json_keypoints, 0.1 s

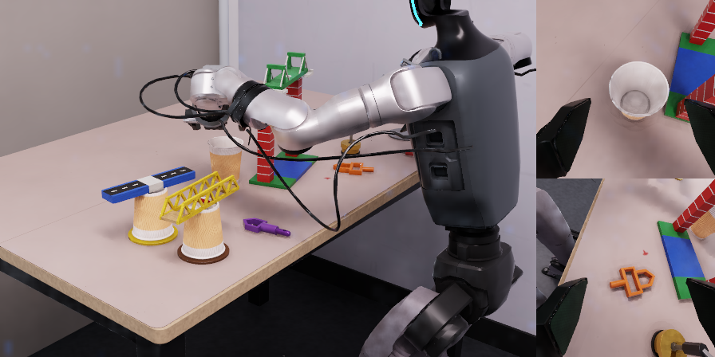R 202 -168 110, 9 85 -52, 92 12 37, 81. L 399 125 125, 41 -67 -62, -85 -53 1, 78. Camera -489 1169 564, 55 -75 -37, -80 -60 1
{"right": {"points": [190.3, -269.6, 172.0, 155.1, -174.0, 91.1, 248.1, -161.7, 127.9]}, "left": {"points": [349.4, 205.8, 198.8, 357.7, 99.3, 125.6, 440.2, 151.3, 124.3]}}

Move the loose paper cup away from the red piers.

{"right": {"points": [190.3, -269.6, 171.8, 154.8, -173.9, 90.9, 248.4, -161.6, 127.9]}, "left": {"points": [356.0, 191.2, 174.5, 365.4, 86.8, 98.1, 447.7, 140.8, 97.9]}}
